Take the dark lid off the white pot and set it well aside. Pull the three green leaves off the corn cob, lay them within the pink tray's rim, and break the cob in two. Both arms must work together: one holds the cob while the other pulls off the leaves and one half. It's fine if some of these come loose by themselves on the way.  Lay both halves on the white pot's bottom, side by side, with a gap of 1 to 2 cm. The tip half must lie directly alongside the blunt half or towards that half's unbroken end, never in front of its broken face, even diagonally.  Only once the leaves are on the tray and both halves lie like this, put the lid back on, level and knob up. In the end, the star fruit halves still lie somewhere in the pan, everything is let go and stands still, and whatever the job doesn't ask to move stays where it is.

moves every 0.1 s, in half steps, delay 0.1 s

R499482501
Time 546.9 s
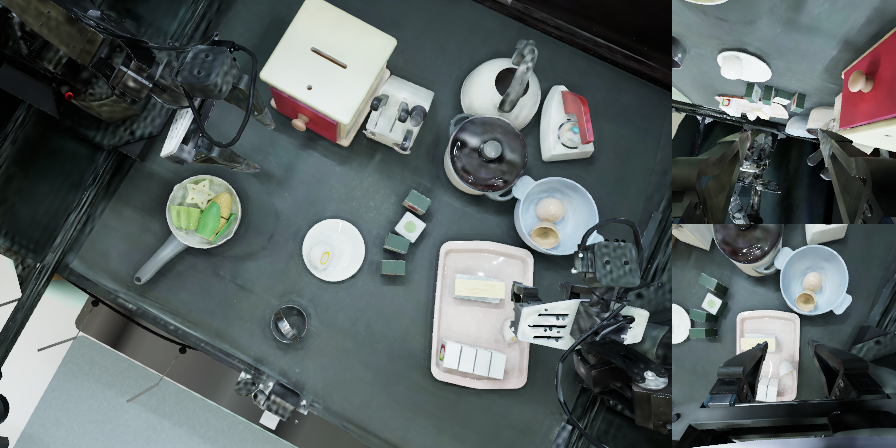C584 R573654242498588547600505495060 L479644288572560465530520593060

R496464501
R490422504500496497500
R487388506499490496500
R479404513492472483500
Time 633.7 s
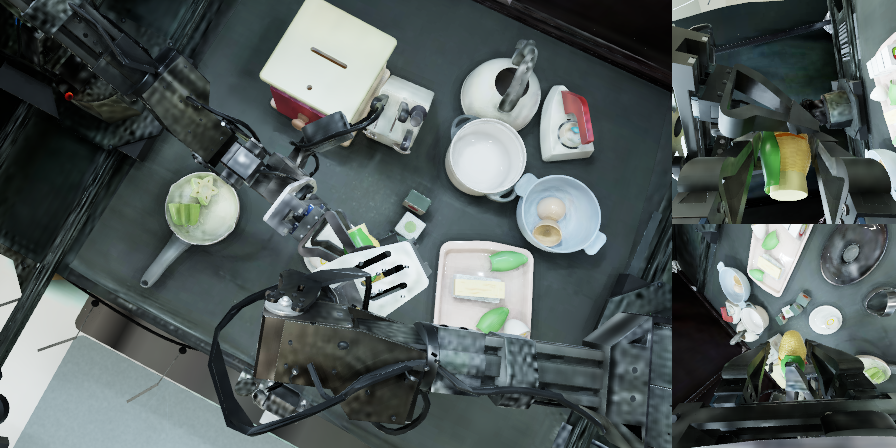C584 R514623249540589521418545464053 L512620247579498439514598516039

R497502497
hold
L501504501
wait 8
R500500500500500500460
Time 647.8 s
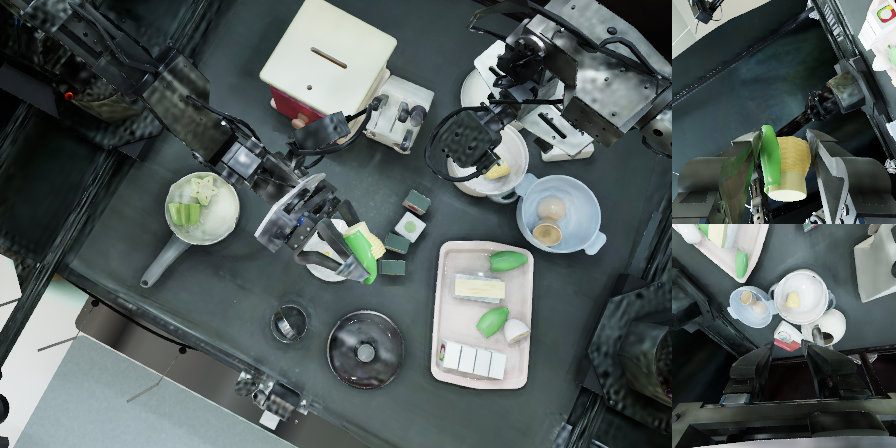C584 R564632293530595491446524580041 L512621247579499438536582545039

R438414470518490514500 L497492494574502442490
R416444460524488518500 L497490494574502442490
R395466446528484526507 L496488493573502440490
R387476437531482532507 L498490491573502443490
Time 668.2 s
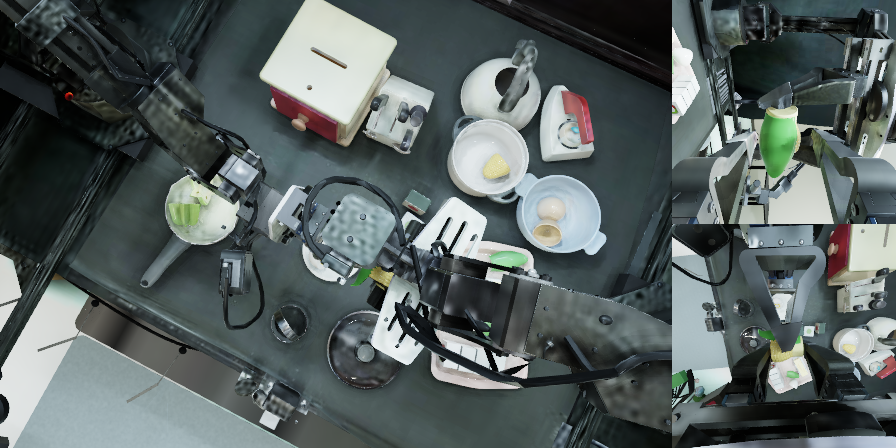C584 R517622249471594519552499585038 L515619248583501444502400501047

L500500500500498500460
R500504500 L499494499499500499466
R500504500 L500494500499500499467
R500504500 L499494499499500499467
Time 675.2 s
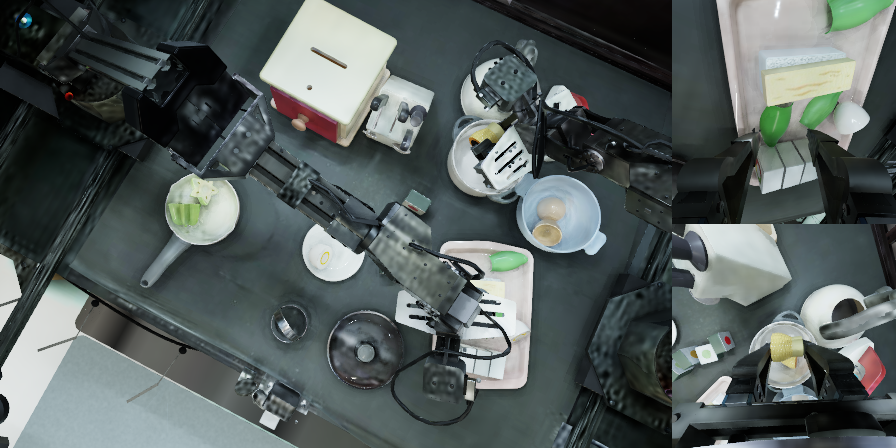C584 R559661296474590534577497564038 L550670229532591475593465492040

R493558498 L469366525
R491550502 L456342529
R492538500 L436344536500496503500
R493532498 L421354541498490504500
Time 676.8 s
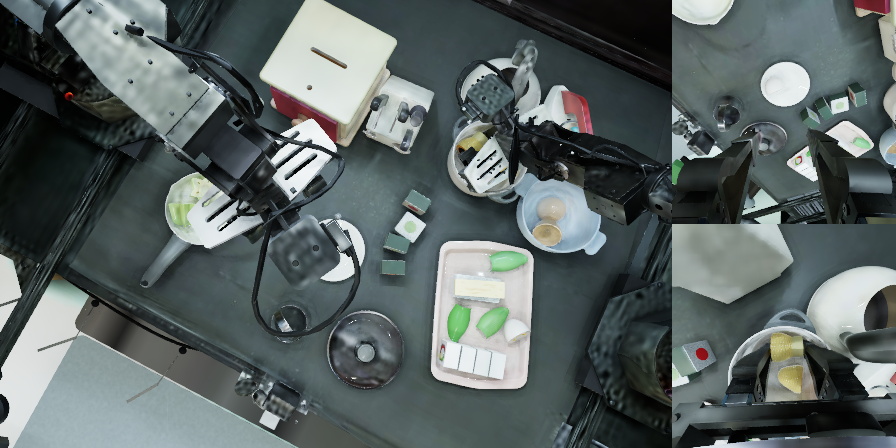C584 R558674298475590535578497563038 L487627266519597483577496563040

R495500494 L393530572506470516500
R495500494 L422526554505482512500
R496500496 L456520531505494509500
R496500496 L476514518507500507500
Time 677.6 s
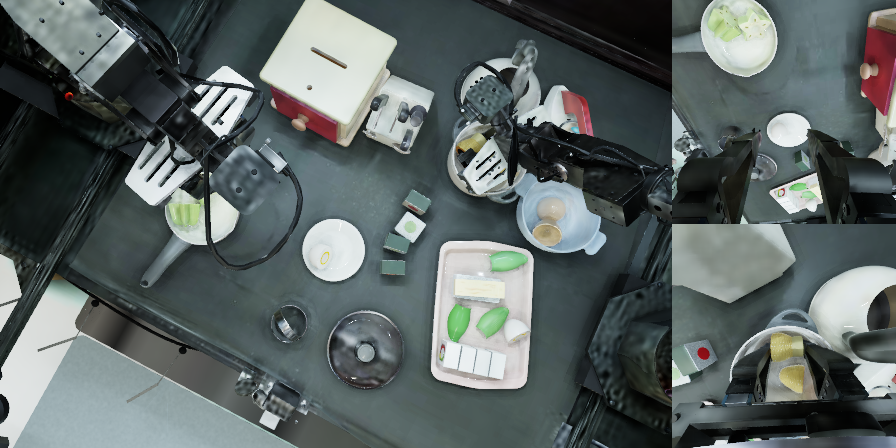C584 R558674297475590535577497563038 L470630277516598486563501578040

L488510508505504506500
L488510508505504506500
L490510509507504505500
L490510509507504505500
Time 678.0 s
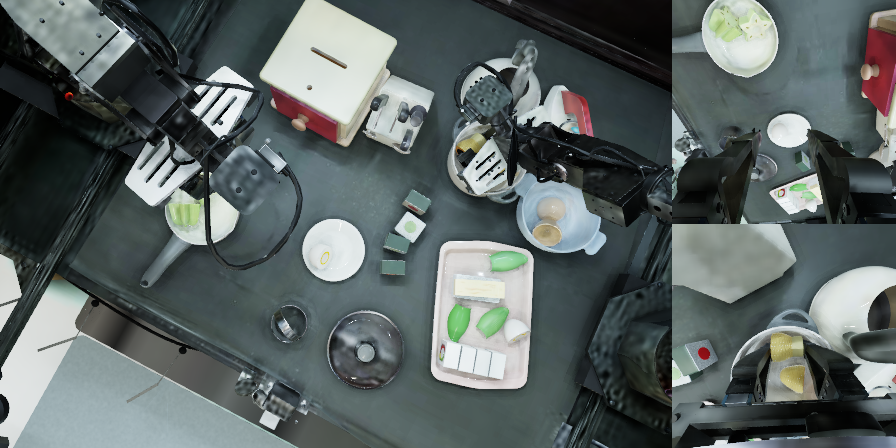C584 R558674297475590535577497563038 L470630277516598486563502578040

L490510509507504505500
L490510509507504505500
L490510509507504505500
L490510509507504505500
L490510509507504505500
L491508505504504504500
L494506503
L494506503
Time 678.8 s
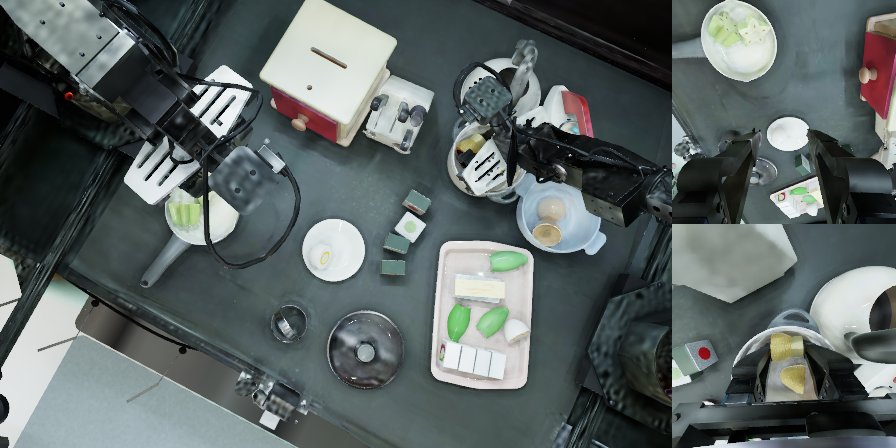C584 R558674297475590535577497563038 L469631278514598487563501577040

L496506504
L496506504
L497506503
L497506503
L496506504
L496506504
L496506504
L497504503
L497504503
R500492500 L497506503
R501486499 L497506503
R503480497 L497504503
R501476499 L496506504
R503488500 L497504503
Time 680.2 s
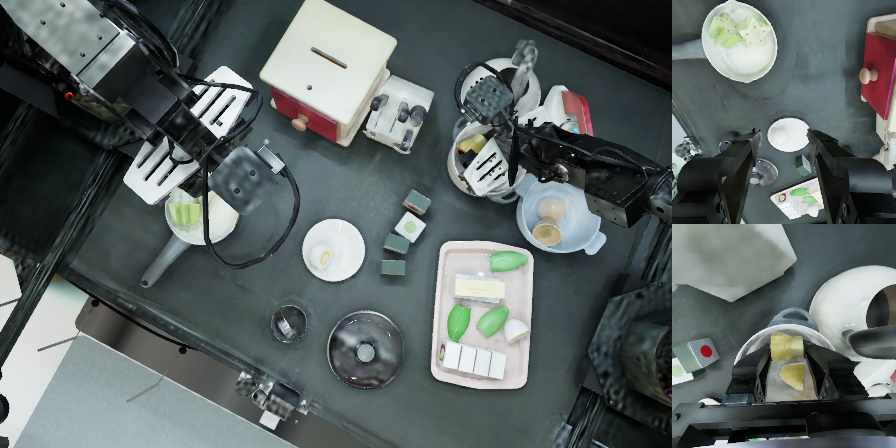C584 R558673297475591534577497563038 L469631278514598487564501577039

R506502500 L497504503
R504510502 L497506503
R501512504 L497504503
R503512503 L497504503
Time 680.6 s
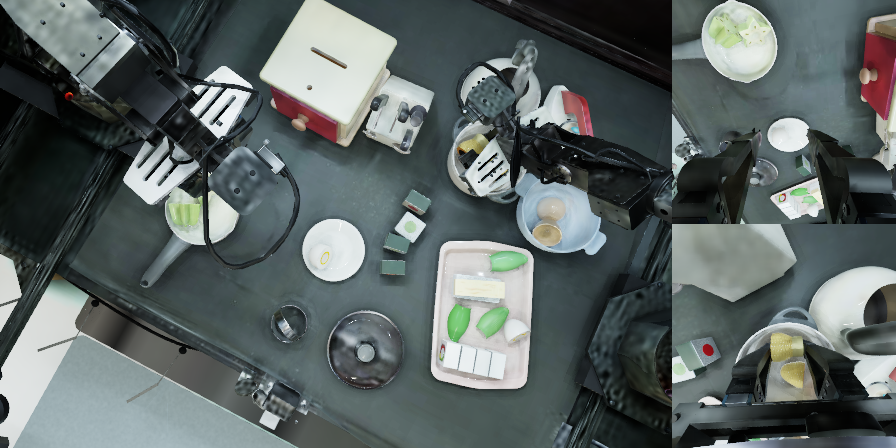C584 R558673297474590535577498563038 L469631278514598487564501577039

R503508503 L497506503
R503504503 L497504503
R503502503 L497504503
R504502502 L497506503
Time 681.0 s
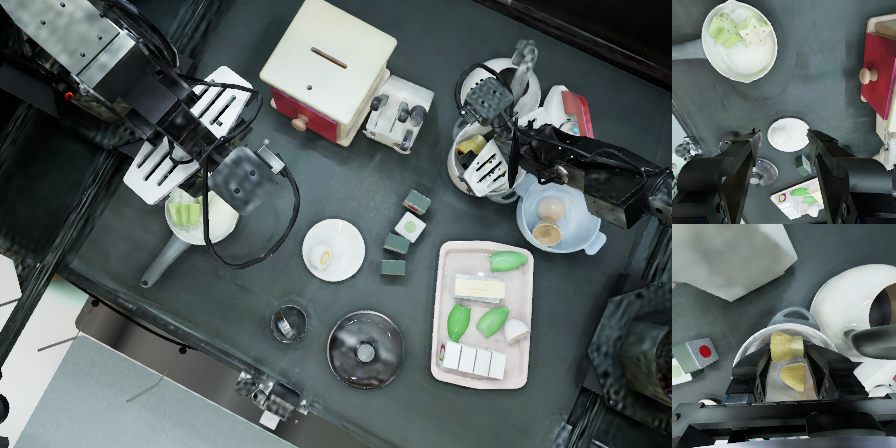C584 R558674297474590535577497564038 L469631278514598487564501577039

L497504503
L497504503
L497504503
L497506503
L497506503
L497504503
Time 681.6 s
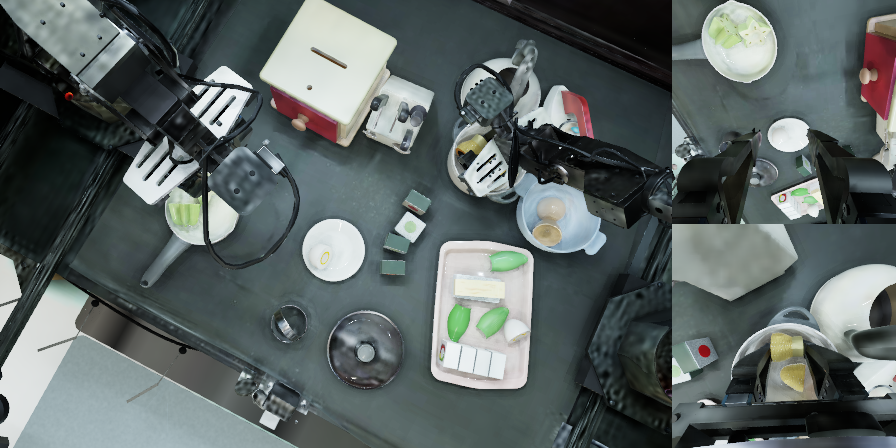C584 R558674297475590535577497564038 L469631278514598487564501577039

L497504503
L497504503
L497504503
L497504503
L499504501
hold
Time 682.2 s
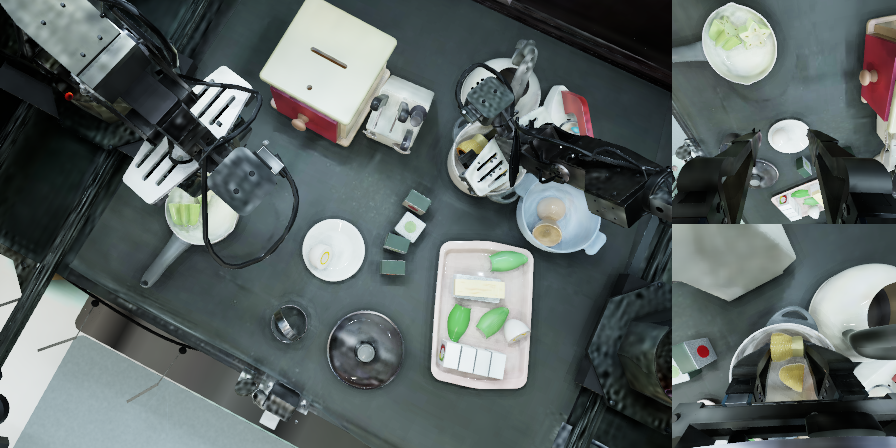C584 R558674297475590535577497564038 L469631278513598487564501577039

hold
R499496501501500501514
R499494501501500501508
R500488500501500501505
R499482499
R500462497
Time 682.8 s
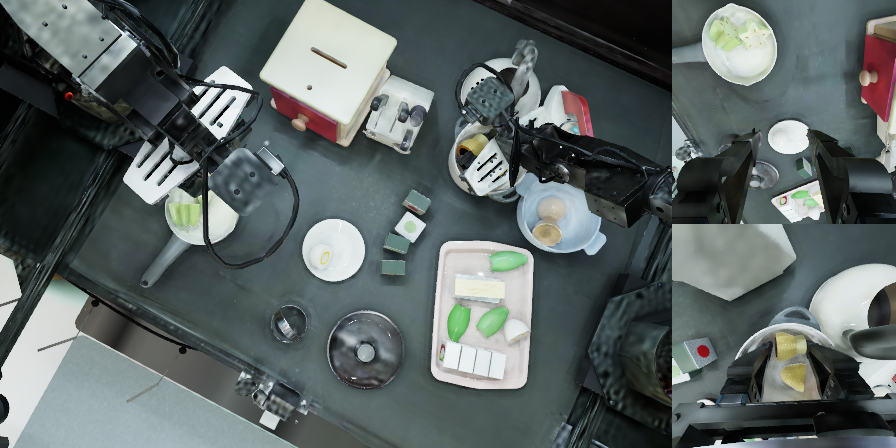C584 R558674297475590535577497564045 L469631278513598488564501577039

R502446496
R500424497
R497408503
R494392505
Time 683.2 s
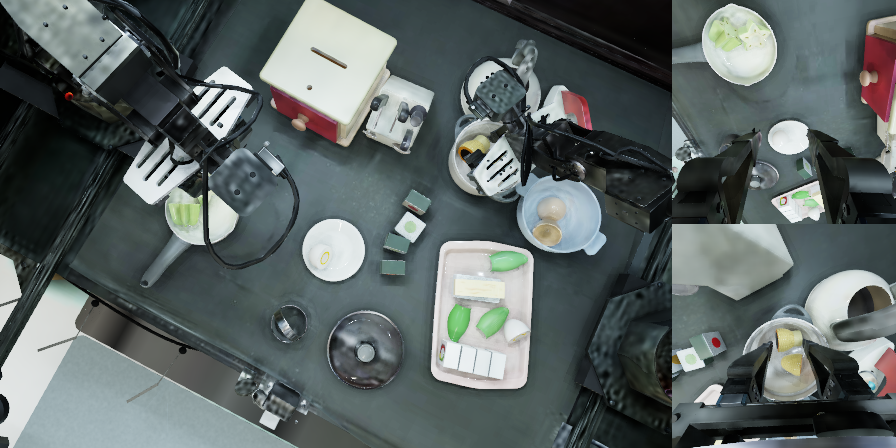C584 R559666296475591534577497563045 L469631278513598488564501577039

R496384504
R497410500
R499440499
R497468500
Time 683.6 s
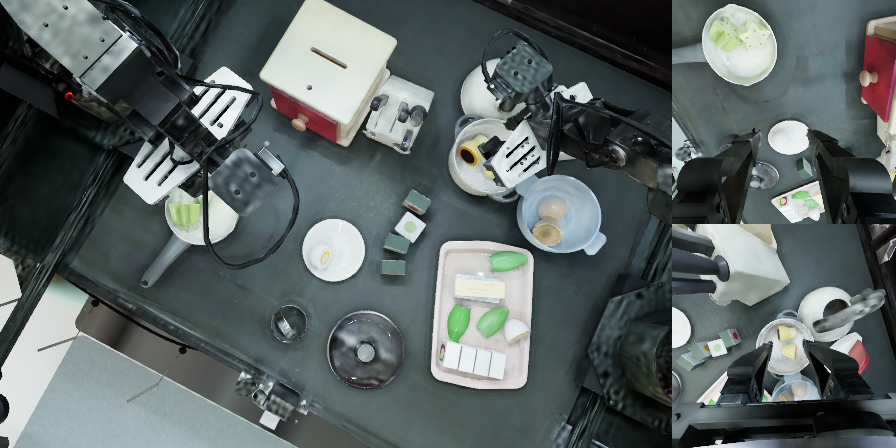C584 R560650295475591534577497564045 L469631278513598488564501577039

R497480503
R494484505
R494484505
R494486505
R493486507
R494486505
R494486505
R494486505
R494486505
R494486505
R494486505
R494486505
R494488505
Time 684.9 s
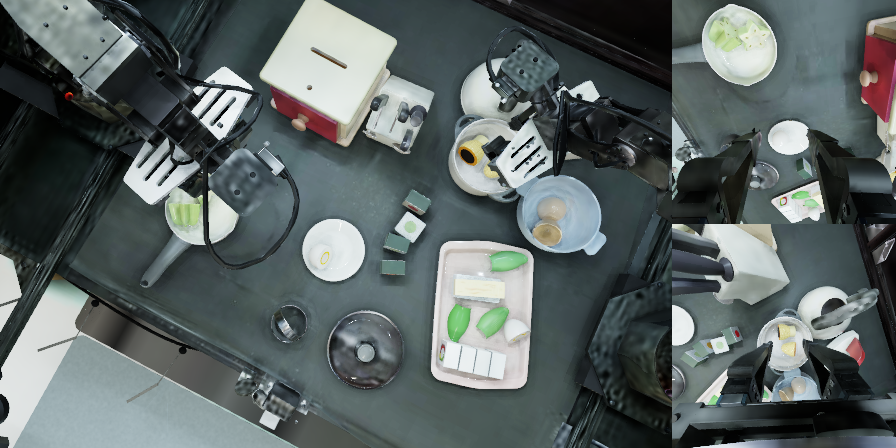C584 R560649295475591534577498564045 L469631278513598488564501577039

R494490505
R496492504
R496494504
R497494503
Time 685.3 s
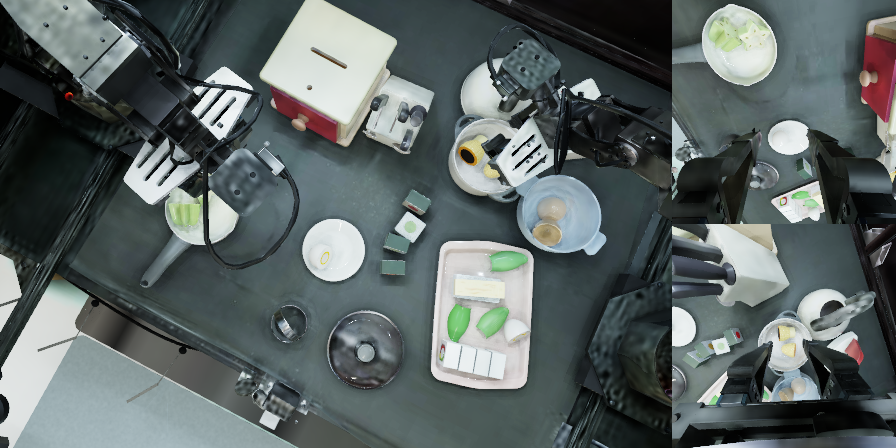C584 R560648295474590535577498564045 L469631278513598488564501577039

R497494503
R497494503
R497494503
R497496503
R499496501
R499496501
R497494503
R497496503
R497494503
R499496501
R497478503
R497460503
R482426495500492497506
R470406481497486494506
R432432448496464490500
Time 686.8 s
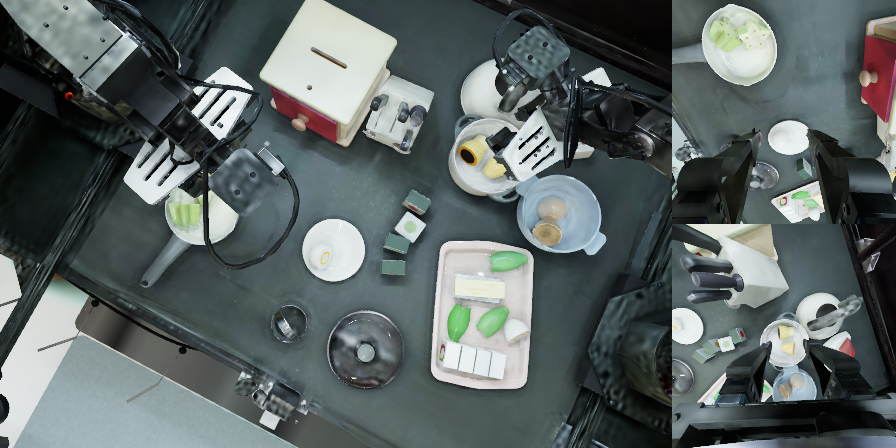C584 R558638295475591533576497565050 L469631278513598488564501577039

R398470419494444484500
R383496396493434480500
R385510386491432478500
R395512376493432477500
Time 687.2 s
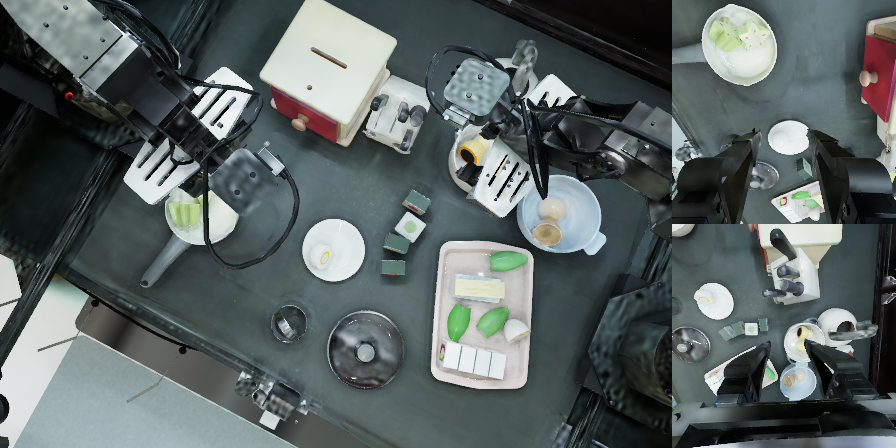C584 R543634282475594523551493586051 L469631278513598488564501577039

R402512373494432478500
R412510362494432478500
R420510359496432477500
R432510352497432479500
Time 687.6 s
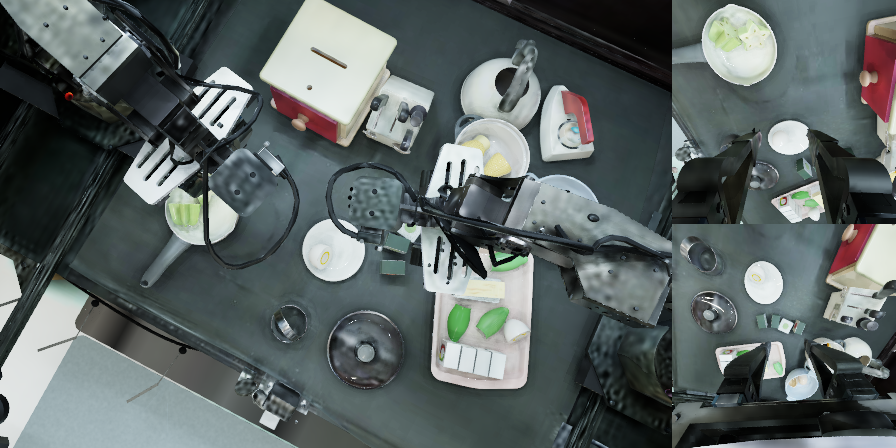C584 R525636257482598508505493600051 L469631278513598488564501577039

R441510346497430479500
R452512344498432480500
R462514346498434480500
R473540371498446483500
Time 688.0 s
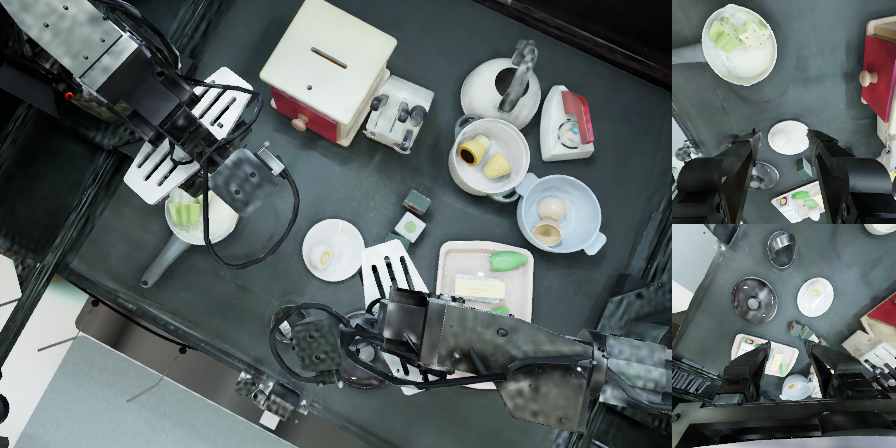C584 R517637234491600502468495595051 L469631278513598488564501577039

R480564397499458487500
R491604439499476493500
R497632470499488496500
R508614488
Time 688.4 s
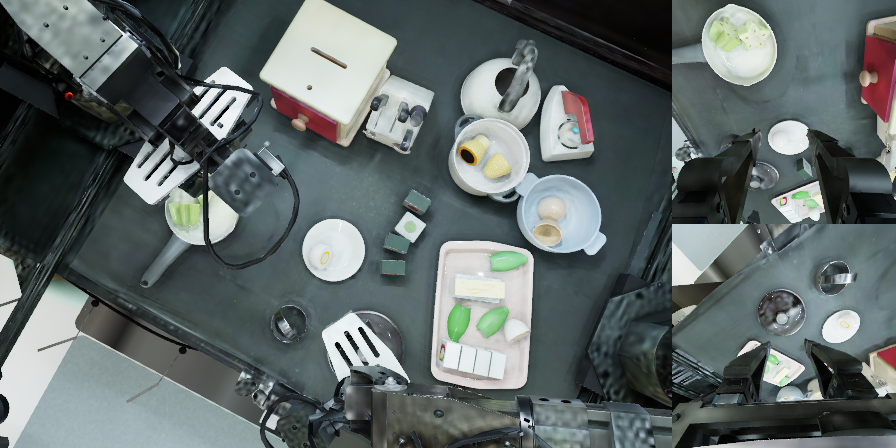C584 R513653219497600501447498585051 L469631278513598488564501577039

R510584491
R510546491
R509522492
R509510492
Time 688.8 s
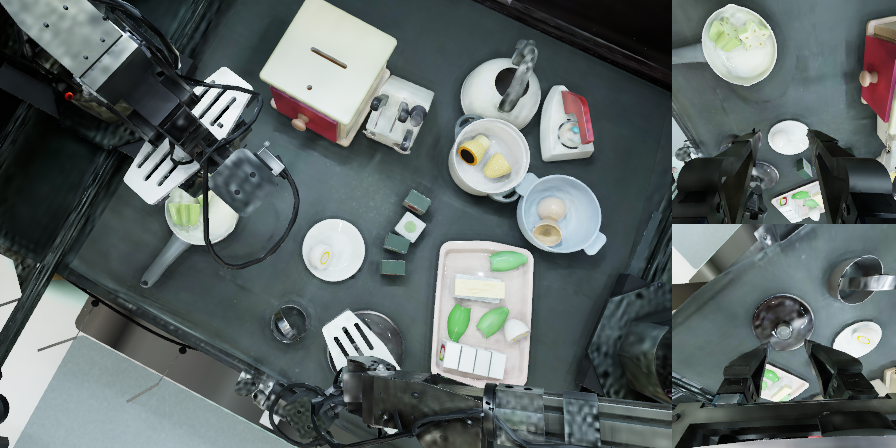C584 R513663219498600500447498585051 L469631278513598488564501577039

R509508492
R509508492
R509508492
R509506492
R509506492
R509506492
R509506492
R506504492
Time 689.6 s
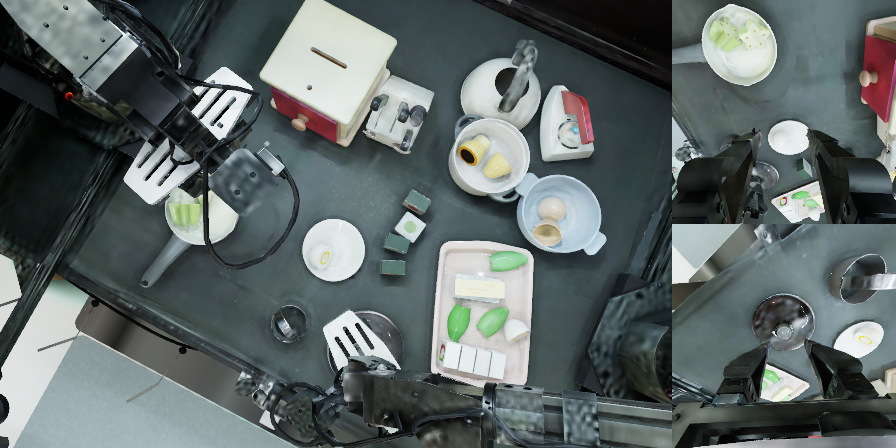C584 R514663219498600500447499585051 L469631278513598488564501577039

R506506492
R506504492
R506506492
R505504493
R505504493
R505504493
R505502493
R505504493
R505502493
R503504495
R503502497
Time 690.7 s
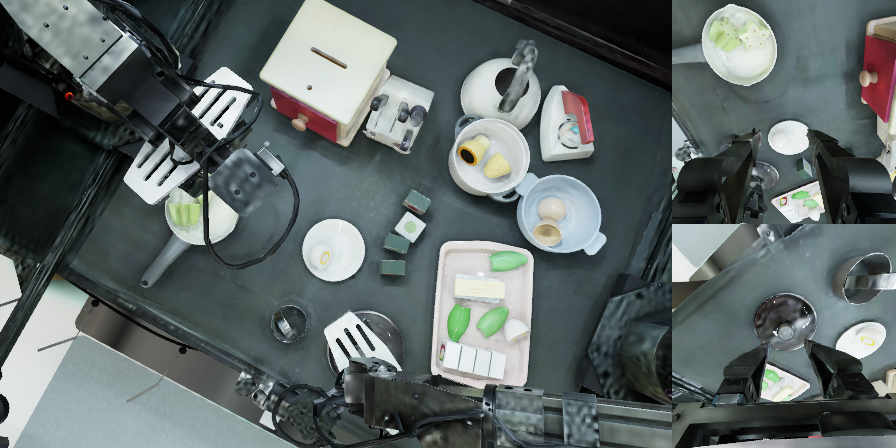C584 R514663218498600500446499584051 L469631278513598488564501577039

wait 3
R500508500
R500518500
R500534500
R499544499
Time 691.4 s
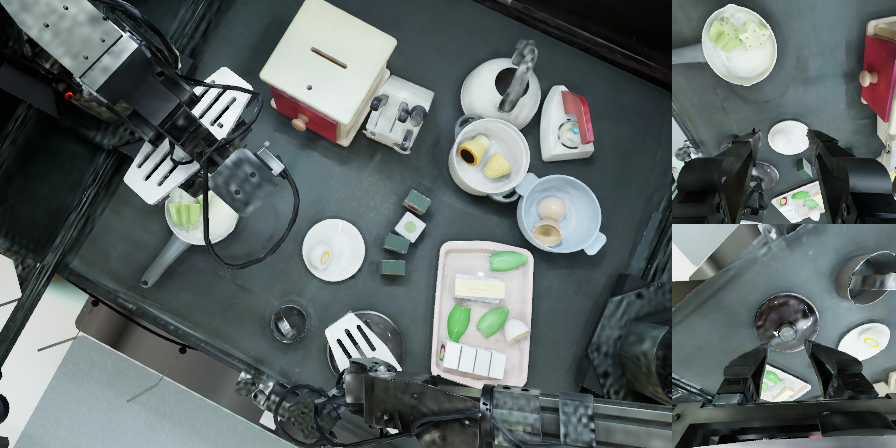C584 R515666218499600500446499584051 L469631278513598488564501577039

R500540500
R501534499
R500518500
R499508501
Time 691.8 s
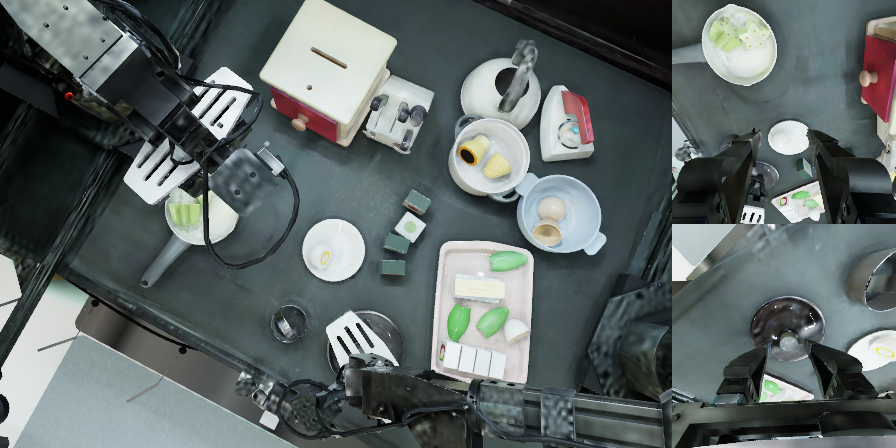C584 R515672218499600500446499584051 L469631278513598488564501577039

hold
hold
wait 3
R499500501501500501460
R500500500500500500460
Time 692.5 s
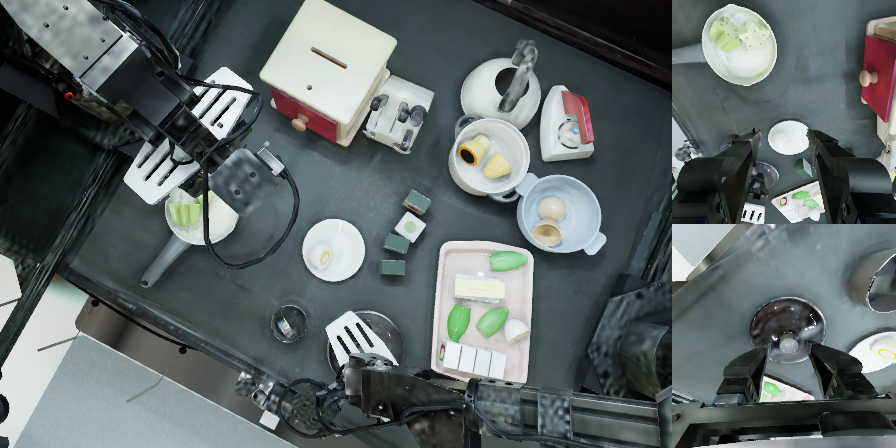C584 R514672218499600500446499584037 L469631278513598488564501577039

R500500500500500500464
R501500499500500500477
R500500500500500500477
R500500500500500500477
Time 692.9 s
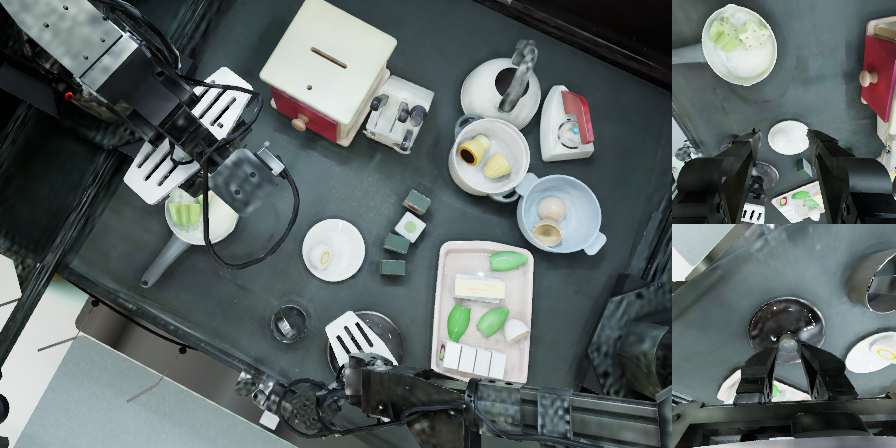C584 R514673218499600500446499584025 L469631278513598488564501577039

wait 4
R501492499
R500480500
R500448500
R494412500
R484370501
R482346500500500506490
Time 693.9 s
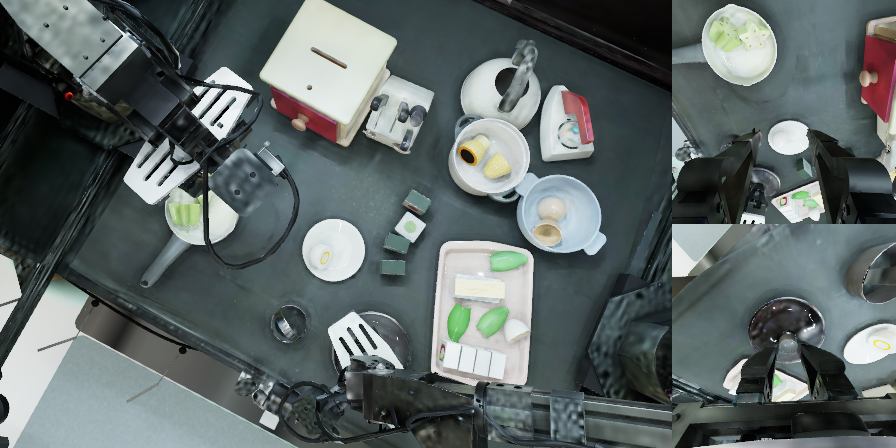C584 R516663218502600501446501584024 L469631278513598488564501577039

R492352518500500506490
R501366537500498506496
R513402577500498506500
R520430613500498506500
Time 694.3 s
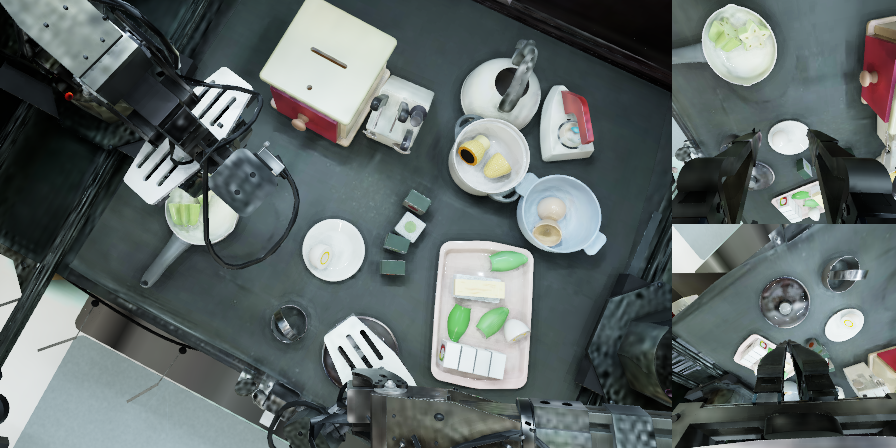C584 R516644220502600500443501582000 L469631278513598488564501577039

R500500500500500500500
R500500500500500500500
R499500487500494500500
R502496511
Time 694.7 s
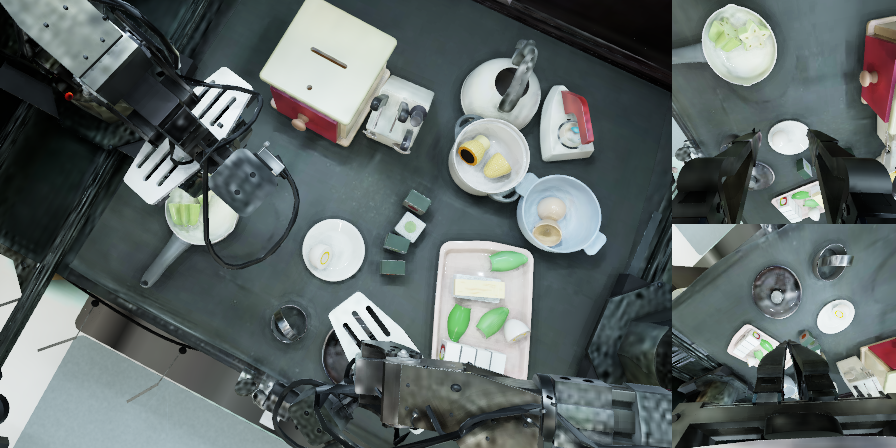C584 R517641226502600500441501581000 L469631278513598488564501577039

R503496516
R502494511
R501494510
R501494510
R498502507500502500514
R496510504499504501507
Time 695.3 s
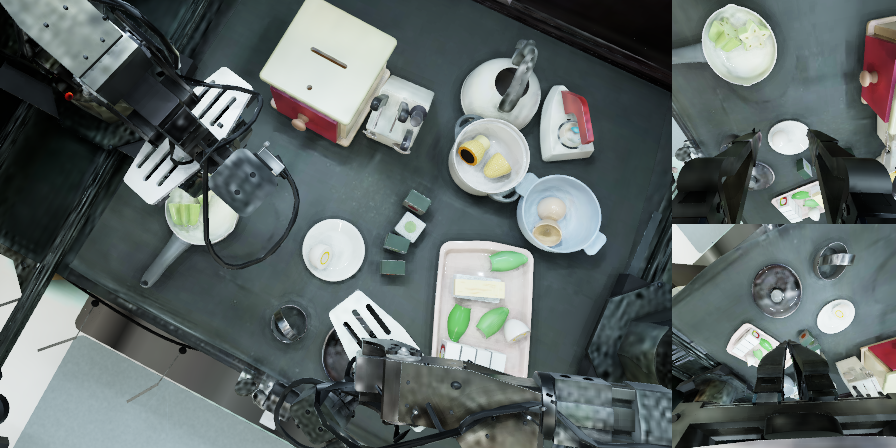C584 R518642226502600500441501581004 L469631278513598488564501577039

R489534494500506503515
R484556485500506503510
R483566478500506503521
R485568471500506503515
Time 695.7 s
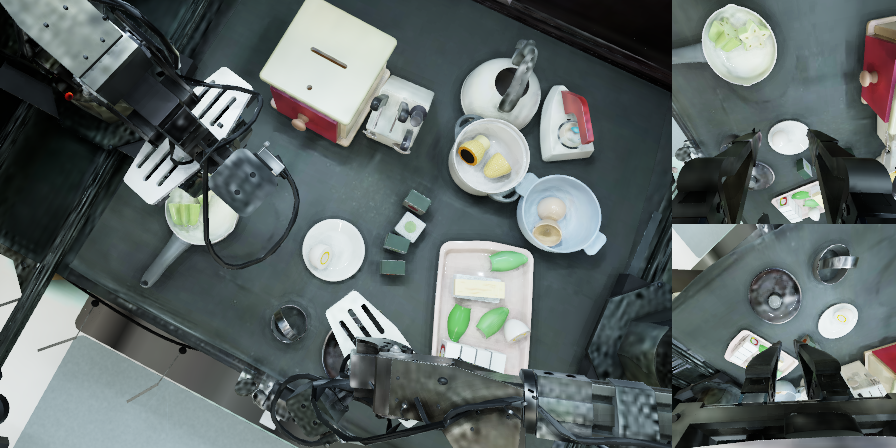C584 R516648225501600500443500582021 L469631278513598488564501577039

R486568469500506503522
R489570470500506503515
R493552477500506503512
R497536484500504500506
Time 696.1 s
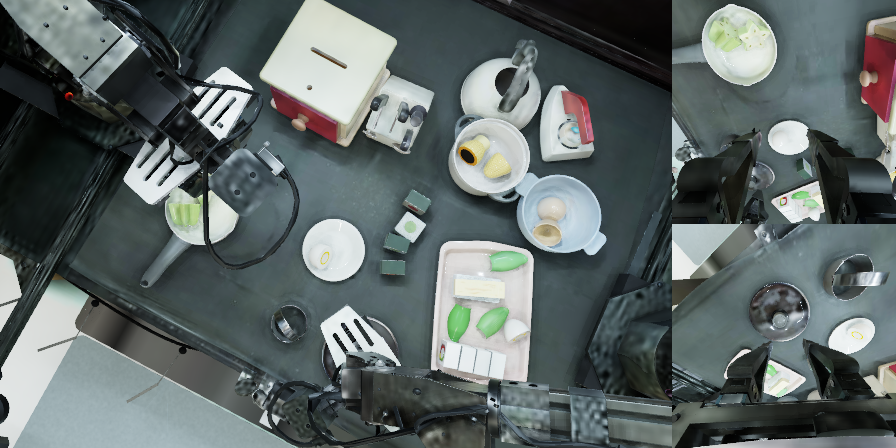C584 R513661219499600500446499584048 L469631278513598488564501577039

R496516493
R499506499
R499502499
hold
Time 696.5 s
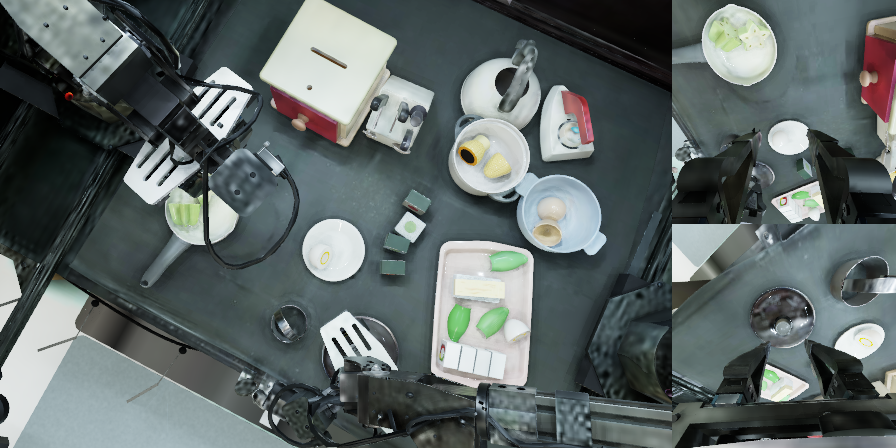C584 R513663218499600500446500584051 L469631278513598488564501577039

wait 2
R499512499
R496524496501502501500
R496534496
R497540497
R500534500
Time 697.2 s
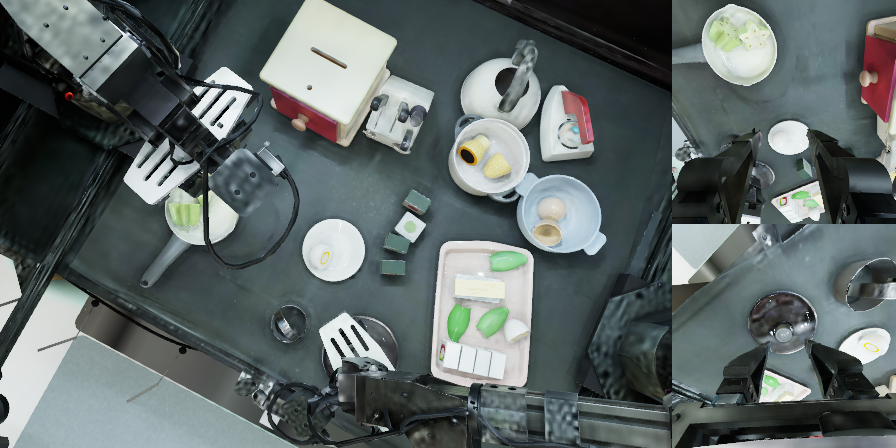C584 R512668218499600501447499585051 L469631278513598488564501577039

R501526501
R503514500
R503506500
hold
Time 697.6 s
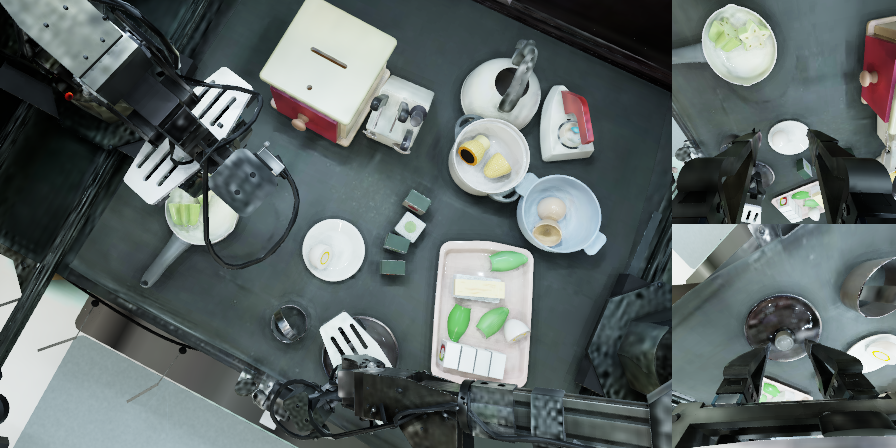C584 R512672218499600501447499585051 L469631278513598488564501577039

hold
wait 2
R500500500500500500460
R500500500499500501460
R500500500499500501463
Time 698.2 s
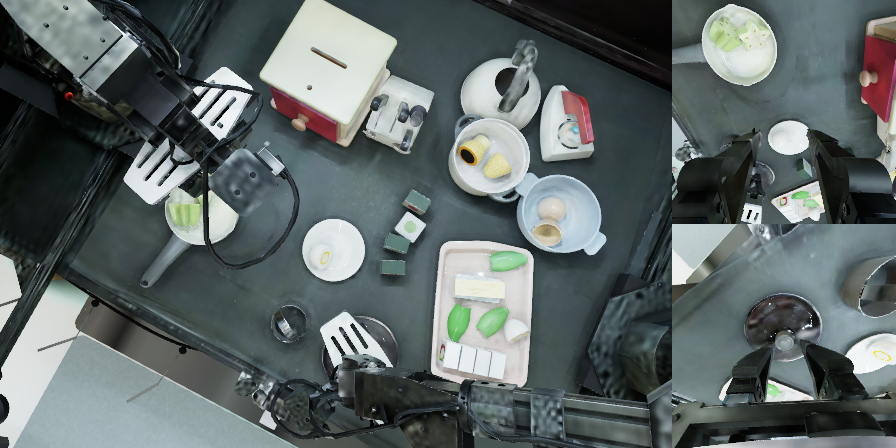C584 R513672218499600501447499585023 L469631278513598488564501577039

R500500500500500500479
R497498500500502500479
R500500500500500500479
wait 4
R499490501
R500480500
R496442501
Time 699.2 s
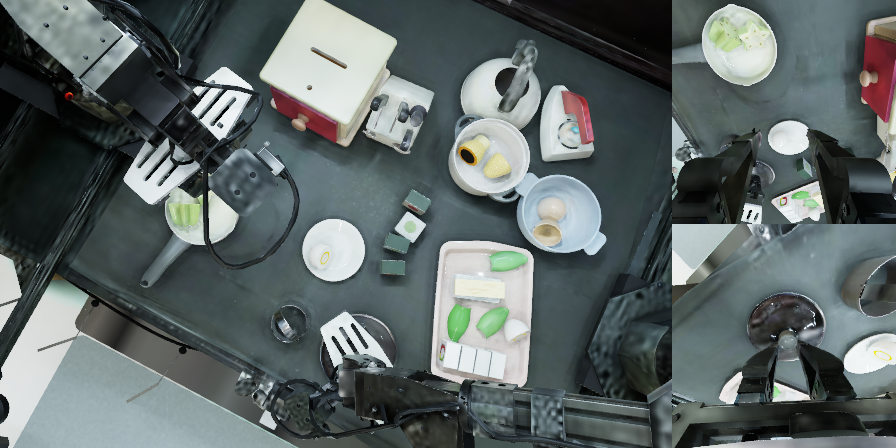C584 R513672218499600501447499585023 L469631278513598488564501577039

R493406501
R484364501500500506490
R483342502500500508490
R493350522500500508490
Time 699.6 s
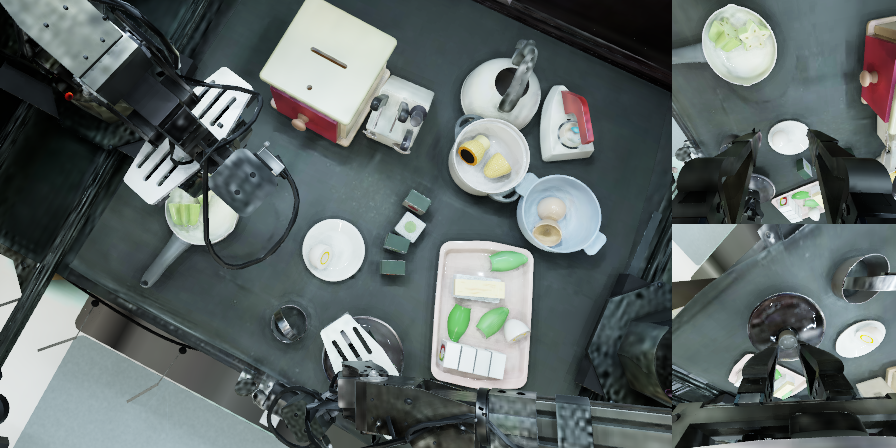C584 R514659218501600501447500585023 L469631278513598488564501577039

R505366544500498506490
R516404587500496506490
R525432625
R537456647500500506490
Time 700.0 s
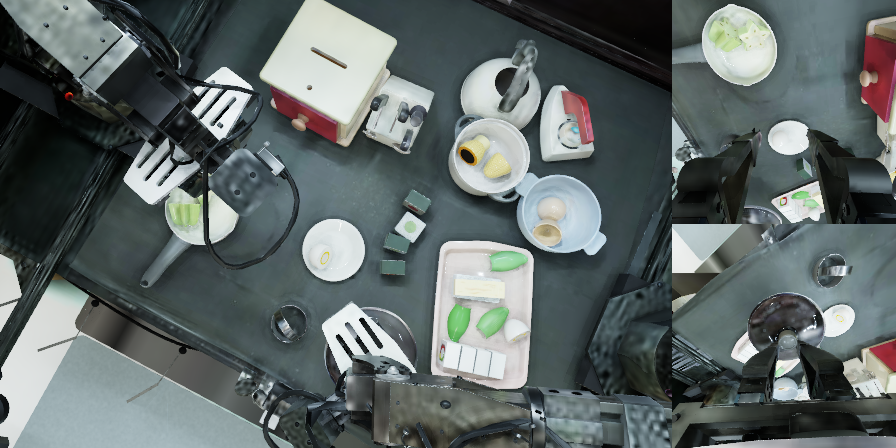C584 R516640228500600500443500582022 L469631278513598488564501577039

R548468650500498503490
R561476644500496503490
R572480637500496503490
R580480629500496503490
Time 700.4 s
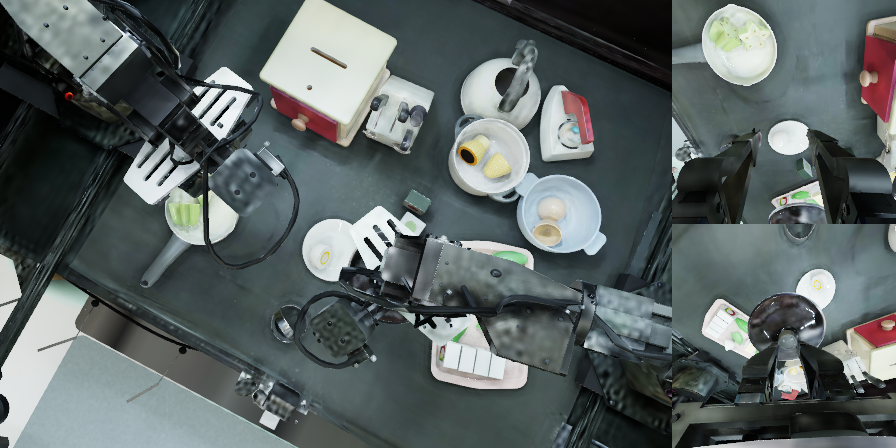C584 R525637254499600500440499580022 L469631278513598488564501577039

R585480625500496503490
R594484617
R599484610500498503490
R606484601500496503490
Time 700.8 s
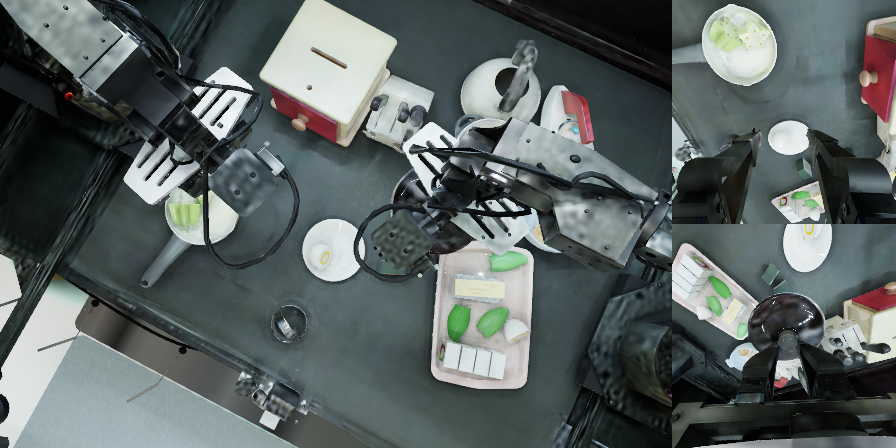C584 R541635274499600500436500577022 L469631278513598488564501577039

R611486594500496503490
R607494581500498503490
R602502570501498501490
R571536547
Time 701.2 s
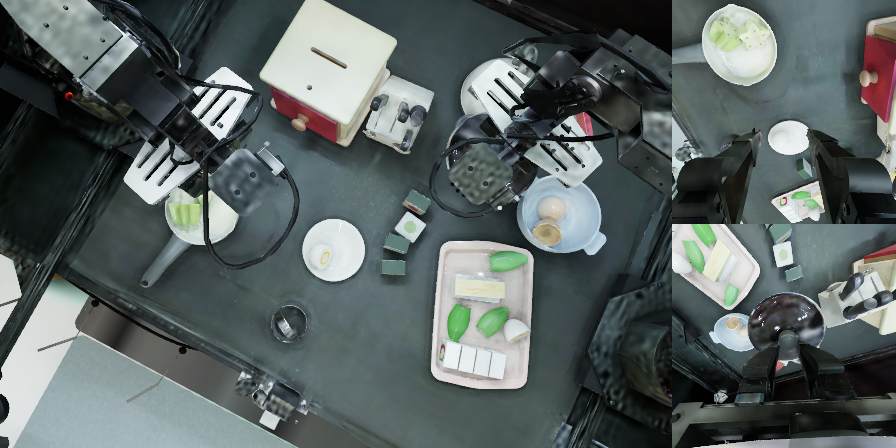C584 R559635289498600500433499574022 L469631278513598488564501577039

R542564526
R518562511
R511552503
R507530502
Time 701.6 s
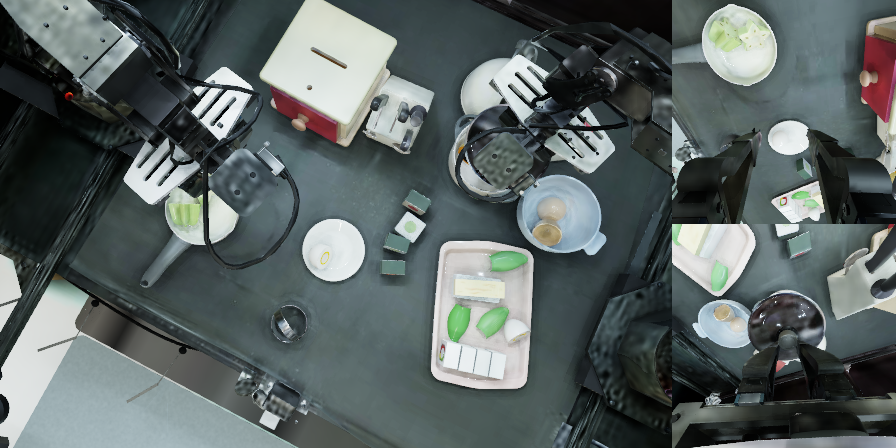C584 R563644292497600501433498574022 L469631278513598488564501577039

R508516503
R508508503
R507504505
R507504505
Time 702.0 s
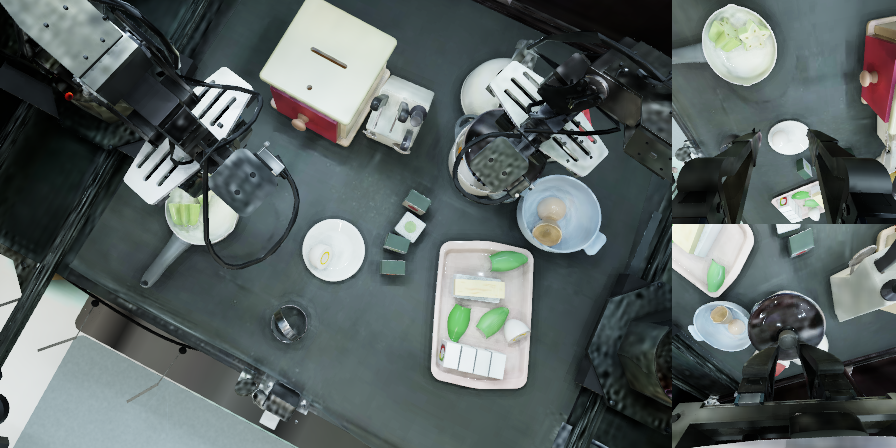C584 R564646292497600501433498574022 L469631278513598488564501577039

R507504505
R507504502
R507502505
R507504505
R507502505
R507502505
R508504503
R507502505
R507504505
R507504505
R508512506
R508518509
R511540512
R513558518
R513556515
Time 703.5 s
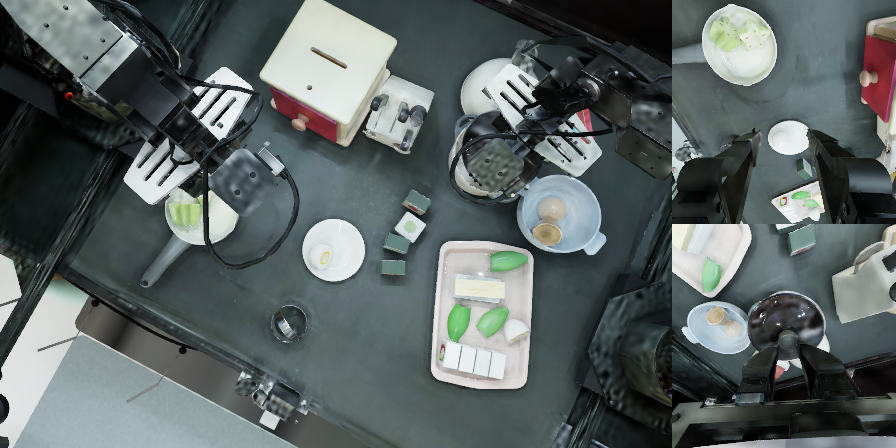C584 R564651293497600501433498574022 L469631278513598488564501577039

R511546509
R507530505
R508520503
R510510505
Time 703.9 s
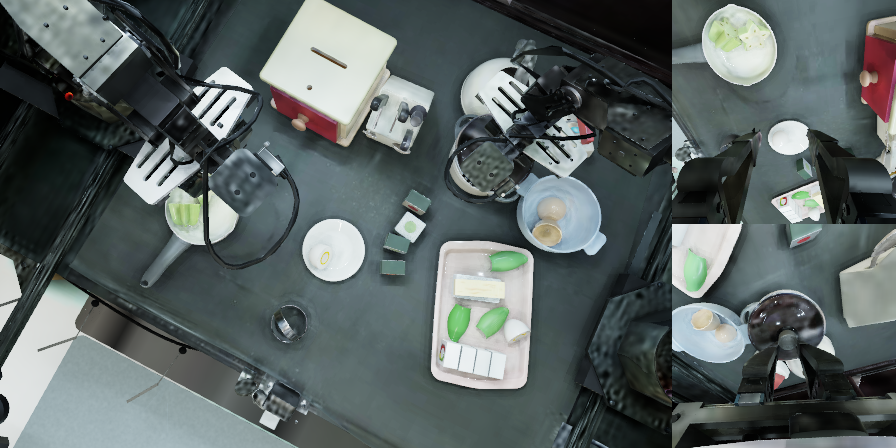C584 R564657294497600501433498574022 L469631278513598488564501577039

R510506505
R510504505
R508504503
R507504505
R510504505
R508504503
R508504503
R508504503
R510504505
R510504505
R508504503
R508504503
R508504503
R508504503
R508504503
R508504503497502500527
R508504503497502500527
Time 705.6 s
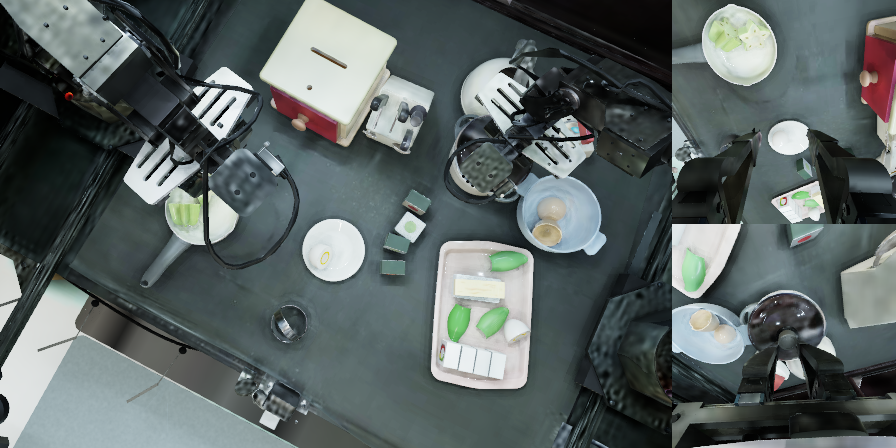C584 R564657294497600501433498574025 L469631278513598488564501577039

R507502502497502500521
R505502503
R505502503
R505502503
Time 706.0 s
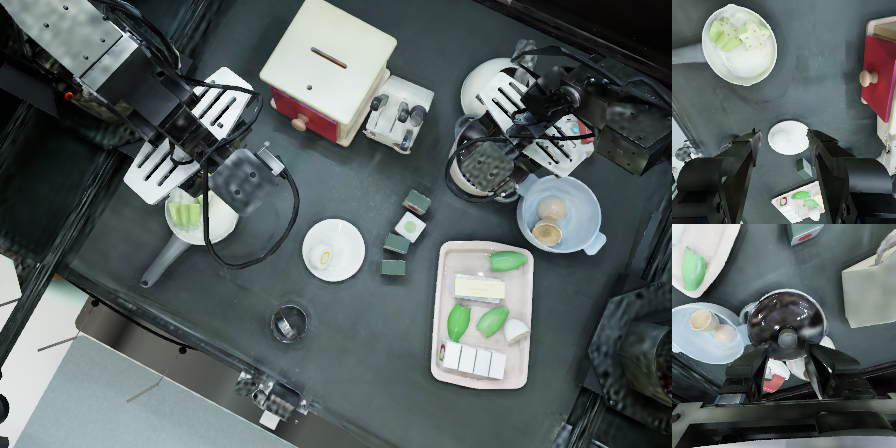C584 R564658294497600500433498574048 L469631278513598488564501577039

R505500503
R504500504
R505500503
R503484503
R504466504
R501426507
R499390511
R499382511
